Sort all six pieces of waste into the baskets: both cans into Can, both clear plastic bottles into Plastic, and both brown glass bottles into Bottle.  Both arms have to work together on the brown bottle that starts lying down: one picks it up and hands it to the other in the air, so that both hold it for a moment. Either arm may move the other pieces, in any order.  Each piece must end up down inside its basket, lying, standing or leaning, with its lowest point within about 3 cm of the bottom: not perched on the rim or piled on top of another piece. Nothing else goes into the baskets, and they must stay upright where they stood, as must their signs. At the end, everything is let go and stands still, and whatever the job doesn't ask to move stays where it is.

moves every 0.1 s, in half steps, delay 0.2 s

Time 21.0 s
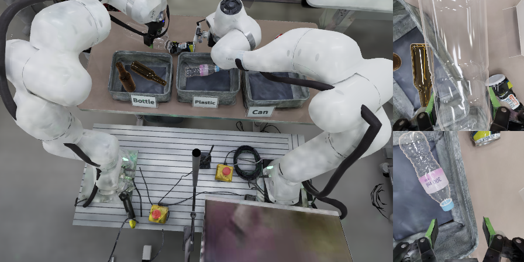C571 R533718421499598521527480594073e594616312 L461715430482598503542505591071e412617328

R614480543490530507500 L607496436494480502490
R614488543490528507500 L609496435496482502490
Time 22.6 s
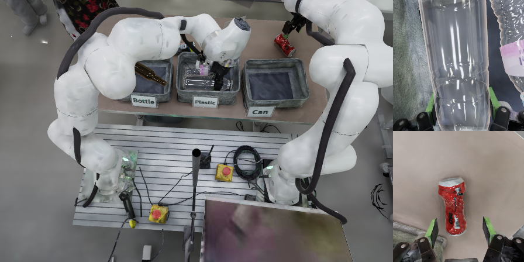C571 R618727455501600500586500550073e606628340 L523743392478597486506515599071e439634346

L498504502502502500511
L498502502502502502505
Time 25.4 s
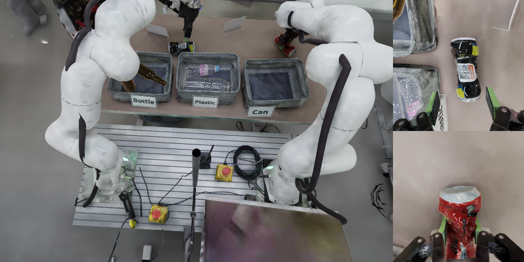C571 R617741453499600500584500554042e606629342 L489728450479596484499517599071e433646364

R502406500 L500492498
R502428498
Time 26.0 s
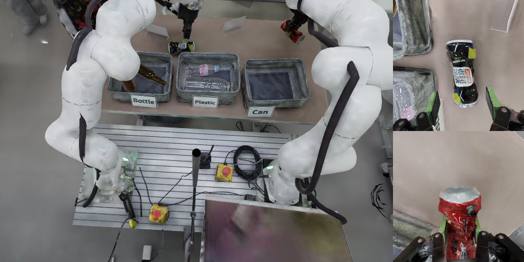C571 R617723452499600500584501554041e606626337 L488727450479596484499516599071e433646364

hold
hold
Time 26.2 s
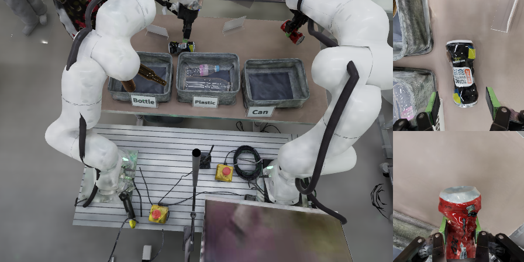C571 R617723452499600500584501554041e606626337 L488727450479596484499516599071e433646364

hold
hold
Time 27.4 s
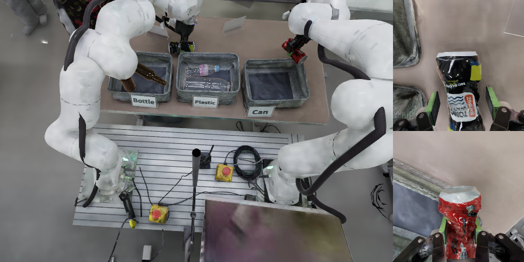C571 R610717410500600500584500554041e607613297 L484746447479597484499516599064e431645364

R495606454 L500502502500500500460
R499626492 L500500502500500500460
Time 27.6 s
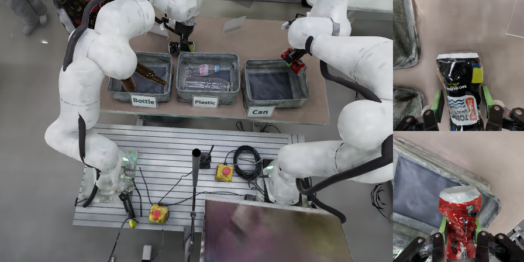C571 R609720402500600500584500554041e607613292 L484746447480597484499516599050e431645364

R500606504 L500502500500500500460
R500558504 L500482500500500500460
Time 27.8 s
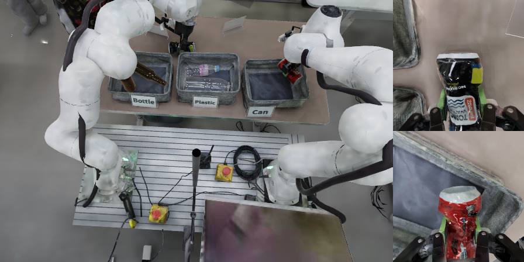C571 R609735400501600500584500554041e607613295 L484746447480597484499516599045e431645364

R498536500 L500462500500500500460
R498516500500502502515 L498422500
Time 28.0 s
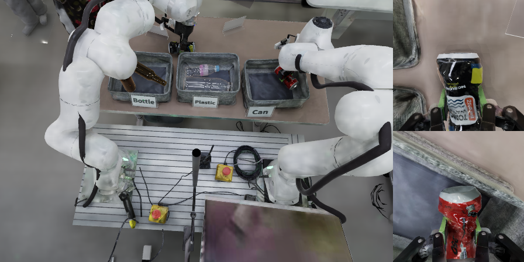C571 R609743401501600500584499554041e607613300 L484746447480597484499516599045e430644363

R498510500500502502515 L500398500
R498504502500500502515 L500406500
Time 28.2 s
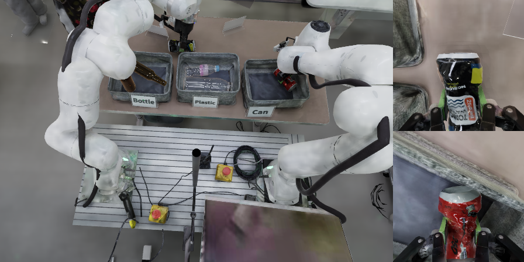C571 R609745401501600500585499553044e607614302 L484735447480597485499515599045e430642362

R498500500500500502510 L500428500
L500470500
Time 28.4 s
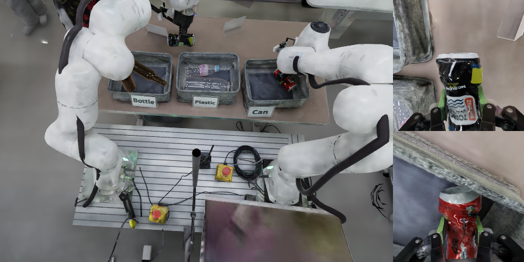C571 R609745401500600500585499553055e607614302 L484727447480597485499515599045e430641360

L500492500
hold
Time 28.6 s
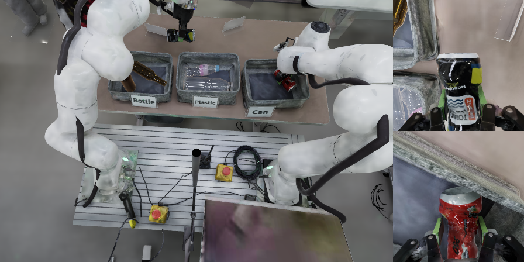C571 R609745401500600500585500553056e607614302 L484723447480597484499516599045e430640360

hold
hold
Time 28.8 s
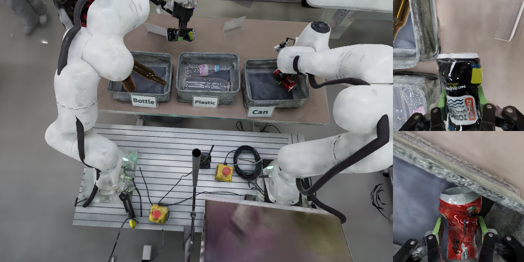C571 R609745401500600500585500553056e607614302 L484723447480597484499516599045e430640360

hold
hold
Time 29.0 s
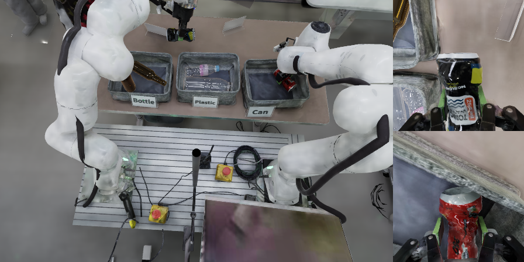C571 R609745401500600500585500553056e607614302 L484723447480597484499516599045e430640360

R502474500 L512470495
R506446500 L523438488500504500490
R532410496 L562424465500522494490
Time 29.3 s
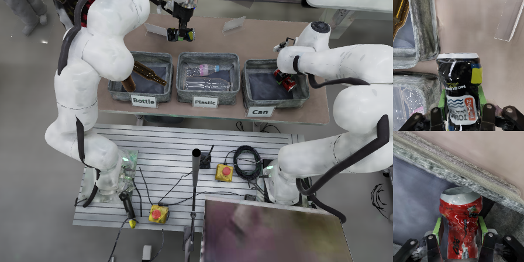C571 R609744401500600500585500553056e607613301 L484722447480597484499516599045e430640360

R555398490 L590436445501536488490
R583408488498500498531 L609472433503542486490
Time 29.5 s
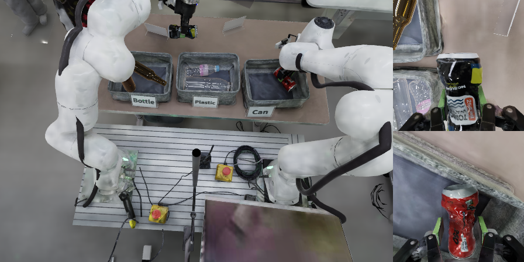C571 R612732401499600501585500553056e608613293 L493711443482597487511515598045e432639357

R591422487498498498531 L609496433505548486490
R601438486500500498529 L609514435507550485490
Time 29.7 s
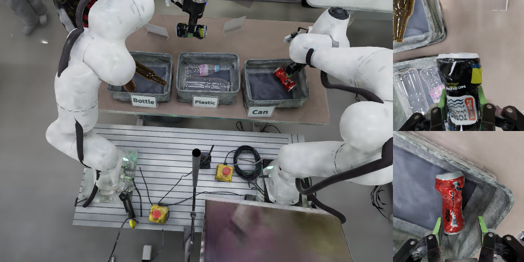C571 R619724399499600501585500553058e609613289 L503708437484598490524514596045e434637354

R605442486500500498520 L609518435509550487490
R607444484498500498511 L607516436509550489490
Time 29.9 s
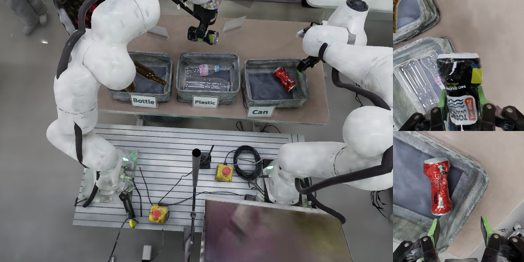C571 R629717398499600501585500553076e609613286 L515710430489599494543510590045e435636351

R607446486 L609516435509550489490
R587458489 L610518437511552491490
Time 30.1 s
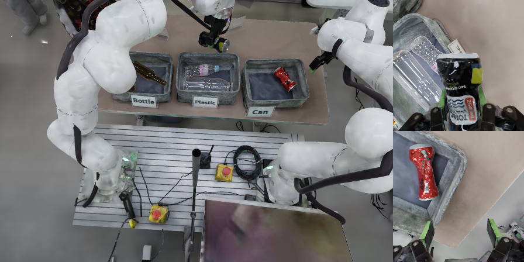C571 R640711396500600500585500553087e610614285 L527712423492600499560505580045e438635349

R568468493 L612518437513552491490
R530486498 L613518435514550493490
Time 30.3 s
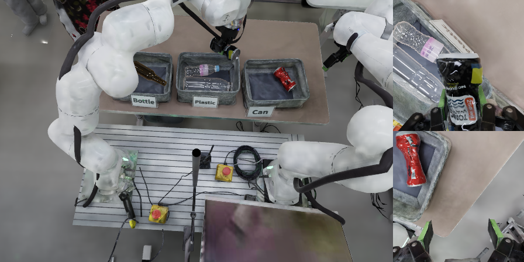C571 R651706395499600500585500553087e611614285 L539713416497600504575500566045e441636347

R512496499 L612516439514550495490
L610524441516550497490
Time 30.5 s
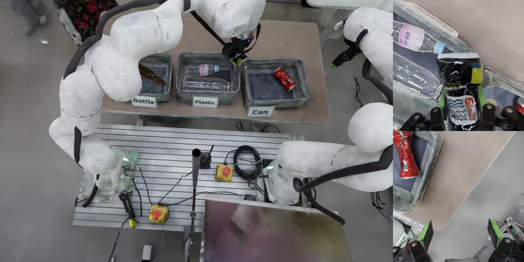C571 R654704395500600500585500553087e611614285 L555716406502599510589494546045e446639345

L612534441516550497490
L596564449514542497490
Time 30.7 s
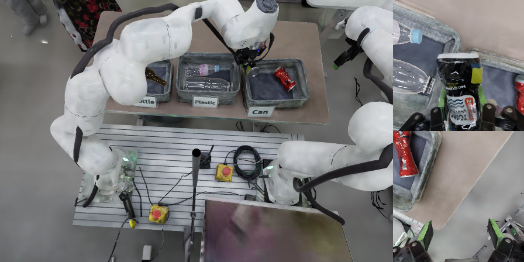C571 R654704395499600500585501553087e611614285 L564718401505599514594491532045e450641344

L585584459512536497490
L553598480508522499490
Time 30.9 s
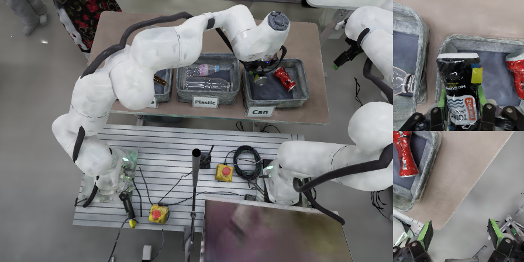C571 R654704395500600500585500553087e611614285 L575723394508598518598489515045e455646343

L529594492506510500490
L508562501
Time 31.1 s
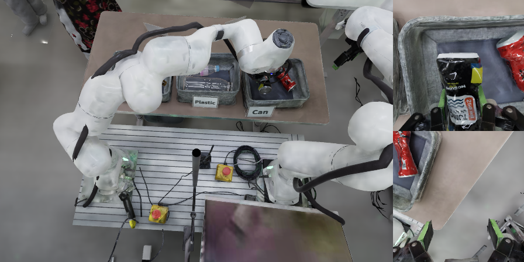C571 R654704395500600500585500553087e611614285 L582738391510598520599489505045e461653343

L502536500
L498510502502500500515
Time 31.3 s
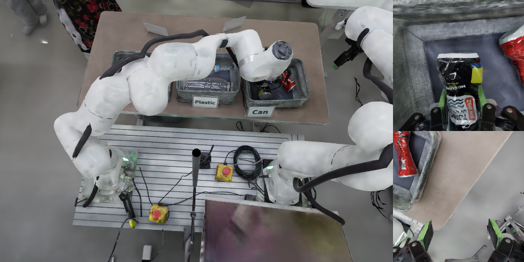C571 R655704395500600500585500553087e611614286 L582744391511597520599488503045e462655344

L500504502502500500515
L500502500500500500515
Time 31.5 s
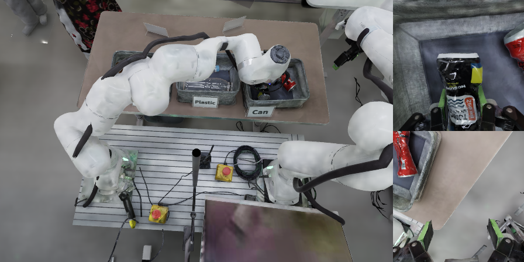C571 R655704395500600500585500553087e611614286 L582745391511597521599488503045e462655344

L500500500500500498509
hold
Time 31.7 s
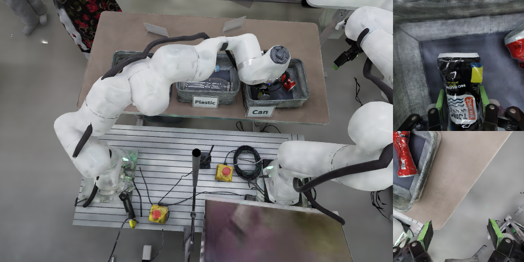C571 R655704395500600500585500553087e611614286 L582745391511597521599489503059e462656344

hold
hold
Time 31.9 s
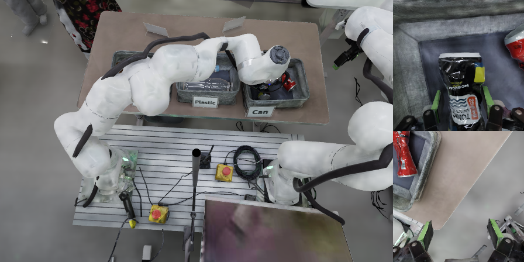C571 R655704395500600500585500553087e611614286 L582745391511597521599488503059e462655344

hold
hold
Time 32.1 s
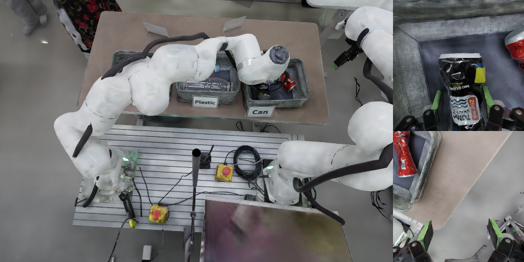C571 R655704395500600500585500553087e611614286 L582745391511597521599488503059e462655344

hold
L498478494
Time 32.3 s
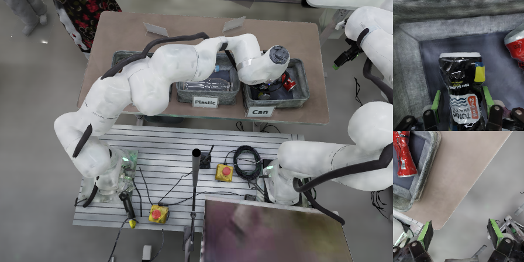C571 R655704395500600500585500553087e611614286 L582745391511597521599488503059e462655344

L495456490
L489420483
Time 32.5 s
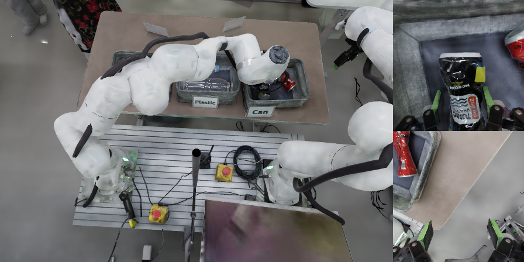C571 R655704395500600500585500553087e611614286 L582742391512597521599487503059e461653343

L486402477
L484396475
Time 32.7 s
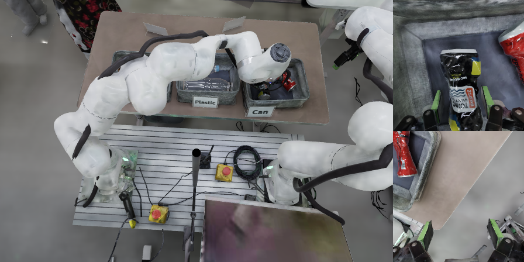C571 R655704395500600500585500553087e611614286 L581733389512597521599487503059e459649341

L484400475
L489428483500500502528
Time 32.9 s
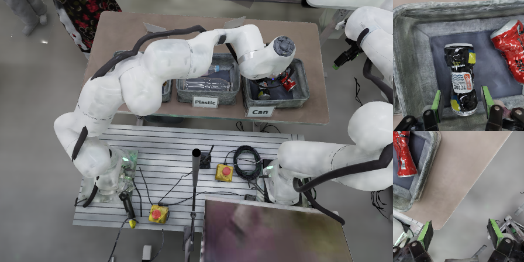C571 R655704395500600500585500553087e611614286 L580724387512597521599487503059e457646340

L493448486500500502528
L500480494498500500525
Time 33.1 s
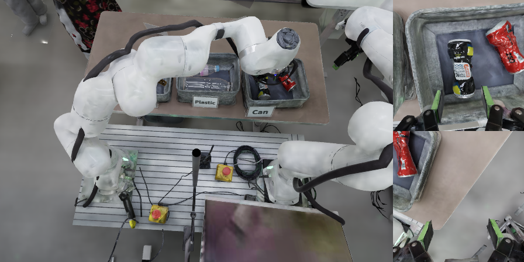C571 R655704395500600500585500553087e611614286 L578714385511597522599488503066e455642337

L502496498498500500516
L500502502498502500507
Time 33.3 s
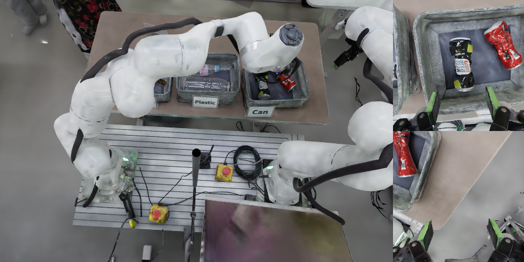C571 R655704395500600500585500553087e611614286 L578712384511597521599488504080e455641337

hold
hold
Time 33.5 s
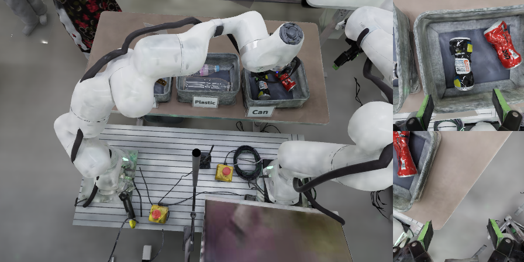C571 R655704395500600500585500553087e611614286 L578712384511597521599488503087e455641337

hold
hold
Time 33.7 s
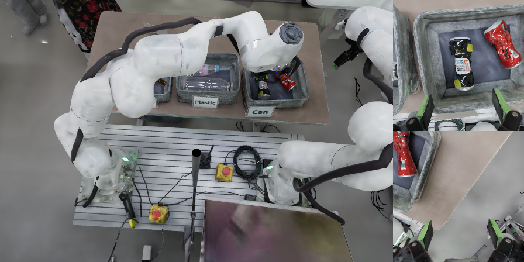C571 R655704395500600500585500553087e611614286 L578712384511597521599488503087e455641337

hold
hold
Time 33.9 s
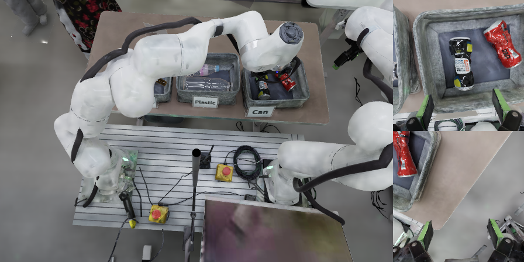C571 R655704395500600500585500553087e611614286 L578712384511597521599488503087e455641337

hold
hold
